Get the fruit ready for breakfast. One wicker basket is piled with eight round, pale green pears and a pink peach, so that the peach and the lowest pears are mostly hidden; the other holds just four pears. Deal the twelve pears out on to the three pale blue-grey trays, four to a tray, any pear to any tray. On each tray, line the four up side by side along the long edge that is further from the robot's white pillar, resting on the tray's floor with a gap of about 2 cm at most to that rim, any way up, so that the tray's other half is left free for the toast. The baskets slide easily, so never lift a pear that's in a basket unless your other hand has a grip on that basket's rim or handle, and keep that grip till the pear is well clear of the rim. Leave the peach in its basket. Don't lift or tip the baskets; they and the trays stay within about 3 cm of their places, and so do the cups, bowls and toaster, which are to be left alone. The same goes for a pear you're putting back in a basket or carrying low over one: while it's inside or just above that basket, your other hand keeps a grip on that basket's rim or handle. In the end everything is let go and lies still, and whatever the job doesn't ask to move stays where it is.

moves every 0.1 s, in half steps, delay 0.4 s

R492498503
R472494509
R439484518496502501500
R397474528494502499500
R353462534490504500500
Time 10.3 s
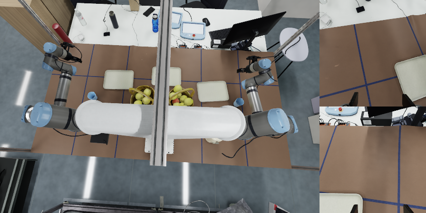C573 R692851438490595528599509506087 L320829456517596524594491468087

R310452535489504498500
R273442527486506498500
R241432512485506496500
R293444503488504496500
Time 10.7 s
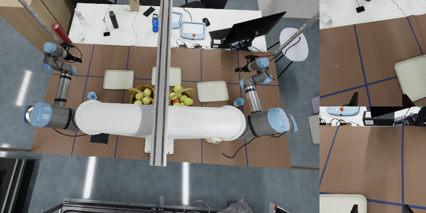C573 R686849439490596527599509505087 L320829456517596524594491468087

R279438483486504498500
R266432461486504498500
R240422435485506496500
R294436441488504496500
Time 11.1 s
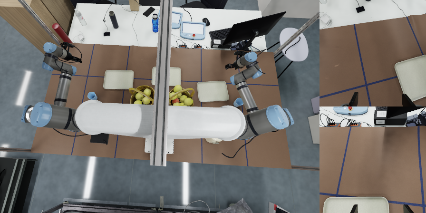C573 R661843443491597521600508502087 L320829456517596524594491468087

R288430419487506495500
R290424395487506495500
R285414369484506494500
R333430390488504496500
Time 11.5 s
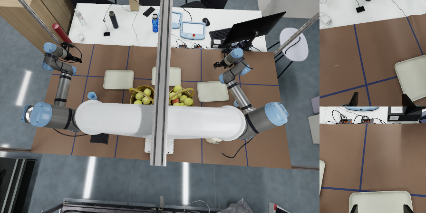C573 R633835439493598516600507500087 L320829456517596524594491468087

R343428376488504496500
R358428362489504495500
R366424350489504495500
R379424343489504495500
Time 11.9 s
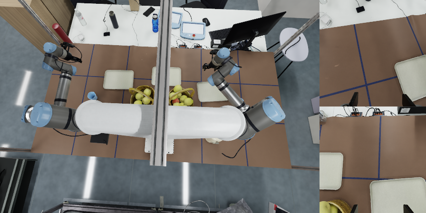C573 R610828430495599511600505498087 L320829456517596524594491468087

R399430348489504495500
R422438364491504494500
R444450385492502496500
R463464416495502496500
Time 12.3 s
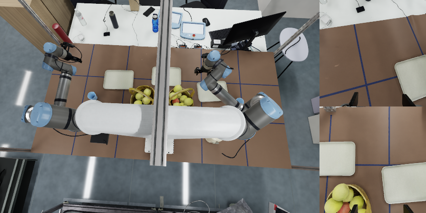C573 R591819415497600506600503496087 L320829456517596524594491468087

R478476444
R488486469
R494492485
R497496492
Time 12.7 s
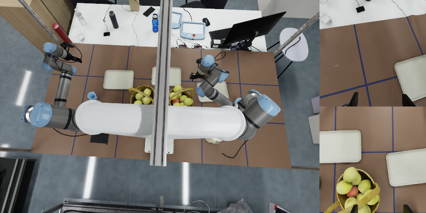C573 R579810396499600501600501494087 L320829456517596524594491468087

R498498497
hold
hold
hold
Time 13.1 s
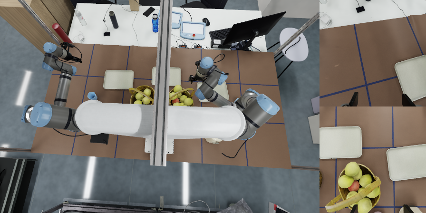C573 R577808391500600500600500493087 L320829456517596524594491468087

L510502498
L541510486496498501500
L589518470491494504500
L644528444485490506500
L694536411480486506500
L735538375477482509500
L690530392481486508500
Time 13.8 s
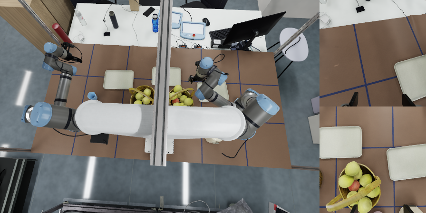C573 R577808390500600500600500493087 L321829456517596524594491468087

L706524362480484509500
L713516330481484511500
L669510358484486509500
L677502328482486510500
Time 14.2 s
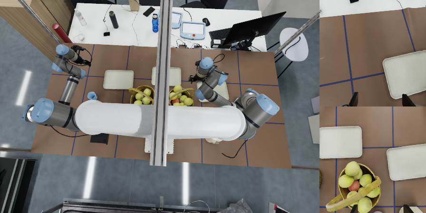C573 R577808390500600500600500493087 L339832449514597518596492473087

L673490304484484511500
L634488339487488509500
L630476319489486508500
L617466314489486508500
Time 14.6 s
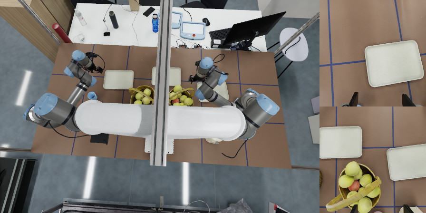C573 R576808390500600500600500493087 L367835430508599510598494481087

L606460312490486507500
L590458328490488507500
L564464365495490506500
L539474409496494505500
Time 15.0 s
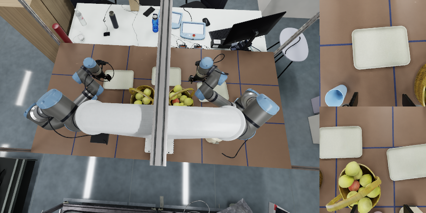C573 R576808390500600500600500493087 L383835411504600505599496486087

L521484446
L511490473
L505494487
L503498493
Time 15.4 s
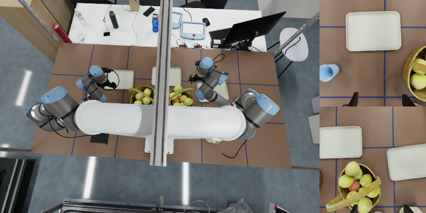C573 R576808390500600500600500493087 L396830389501600501600499492087

hold
hold
hold
hold
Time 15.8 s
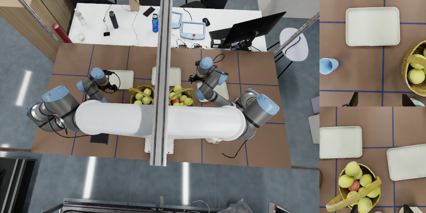C573 R576808390500600500600500493087 L398828384500600500600500494087

hold
R491504504500496500500
R464514515498488497500
R421532530495472493500
R366548542493454490500
R309564548489436488500
R256574541487422485500
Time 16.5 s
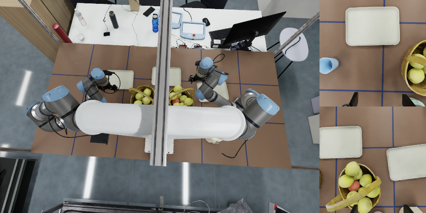C573 R577808390500600500600500493087 L398828383500600500600500493087

R295558528489436488500
R261556510486426488500
R232550489484418487500
R280536485488432489500
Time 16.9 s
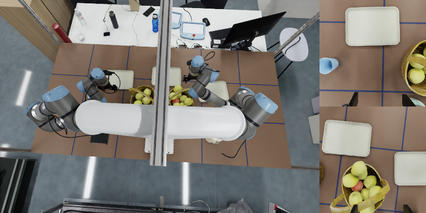C573 R566812394503600498600497506087 L398828383500600500600500493087

R249530465485424489500
R232518440483418490500
R284510445487434492500
R272500427484428491500
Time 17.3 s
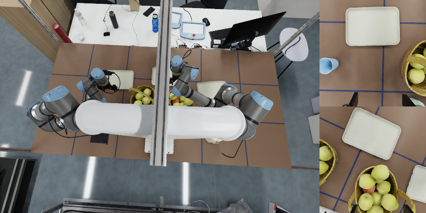C573 R539820398510599495593492536087 L398828384500600500600500493087

R276488412485428493500
R280480405485428493500
R302474404485434493500
R348474421489448495500
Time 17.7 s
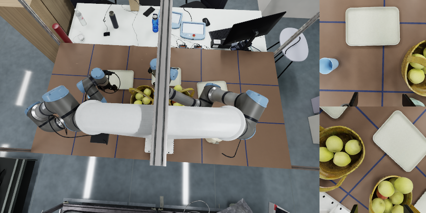C573 R506824393518598492574492566087 L398828384500600500600500493087

R398480444493466497500
R439486465494480499500
R466490480497488500500
R480494489498494501500
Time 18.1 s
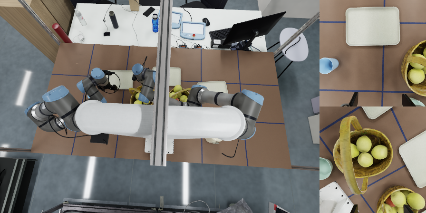C573 R481823383523597492552494585087 L398828383500600500600500494087

R488496494
R492496496
R495496496
R496498498
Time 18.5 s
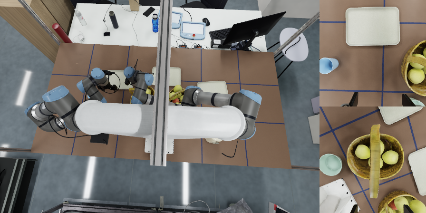C573 R472821378525596492542496590087 L398828383500600500600500494087

hold
hold
hold
hold
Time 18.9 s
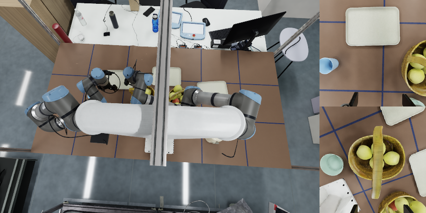C573 R471821377525597493541496591087 L398828383500600500600500494087

hold
R504512499500500500473
R506522498500500500473
R508532497500500500473
R508534497
R508536497499500498482
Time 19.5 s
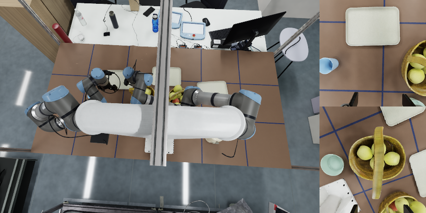C573 R470821377525597493541496591087 L398828383500600500600500493087

R508534497
R510534498
R510532498
R510532498
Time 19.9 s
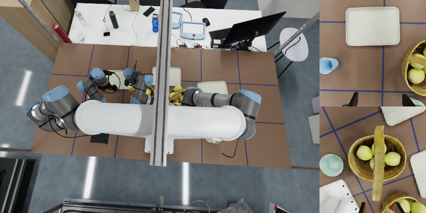C573 R471823377524597493541496591060 L398828383500600500600500493087

R510528498
R509526499
R508524497
R508522497
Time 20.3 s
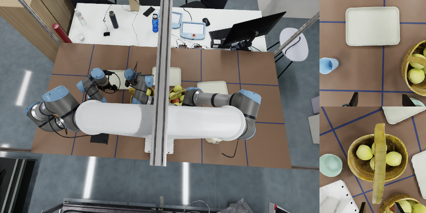C573 R471827377525597492541497591060 L398828383500600500600500493087

R506520498
R506518498
R506516498
R506516498
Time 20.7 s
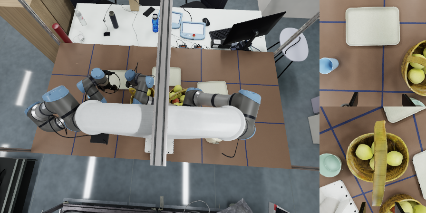C573 R472829376525597492541497591060 L398828383500600500600500493087

R506514498
R506514498
R506514498
R506512498
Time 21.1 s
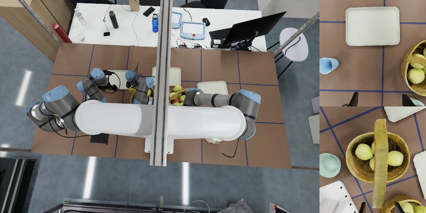C573 R473831376525597492541497591060 L398828383500600500600500493087

R504512499
R504512499
R504512499
R504512499
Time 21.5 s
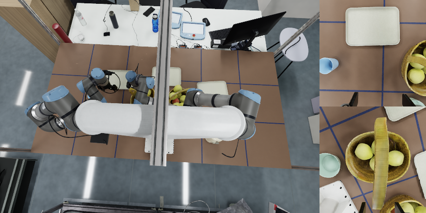C573 R473832376525597492541497591060 L398828383500600500600500493087

R506514498
R506514498
R506510498502500499460
R504508499500500500460
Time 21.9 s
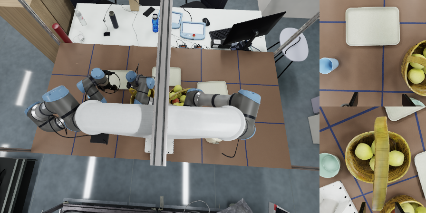C573 R473833376525597492541497591060 L398828383500600500600500493087

R504506499500500500460
R503504500
R503504500500500500460
R503504500500500500467
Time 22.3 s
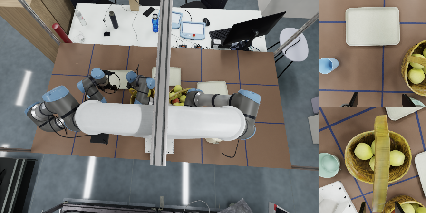C573 R473834376525597493541496591060 L398828383500600500600500493087

R503504500500500500479
R503502500500500500479
R503502500499500498479
hold
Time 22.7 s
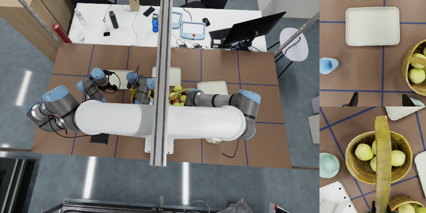C573 R473834376525597493541496591021 L398828383500600500600500493087

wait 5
L502502499500496500500
L505506497500492500500
L509510492501486502500
L512516489502482503500
L516520484503476505500
L519522482503472505500
L524526478506466505500
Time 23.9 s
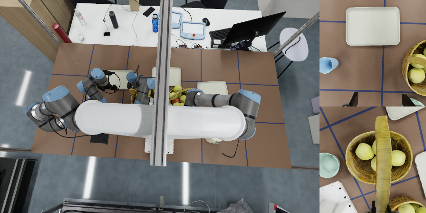C573 R474834376525597492541497591021 L399828383500600500600500495087

L526528475506462505500
L531530471508456504500
L534532469509452503500
L539532465511450502500
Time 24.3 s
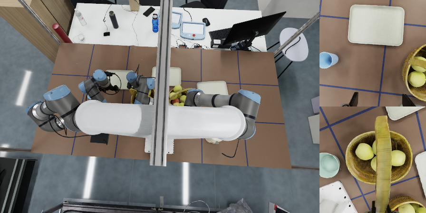C573 R474834376525597492541497591021 L400831382498600501600502504087

L543534463513446501500
L543534460514444500500
L546532458513442498500
L550532456514440495500
